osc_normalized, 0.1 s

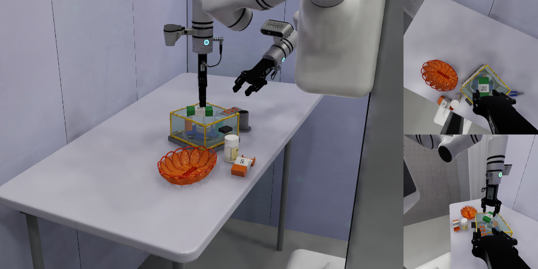R 253 -97 149, 35 82 -45, 92 -39 0, 41. L 343 -2 137, -1 0 -100, 41 -91 0, 48. Camera -151 1232 592, 34 -85 -39, -93 -37 1

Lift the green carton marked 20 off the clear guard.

[0.000, 0.000, 0.000, 0.000, 0.000, 0.000, -0.31, -0.002, -0.003, -0.013, 0.000, 0.000, 0.000, -0.50]
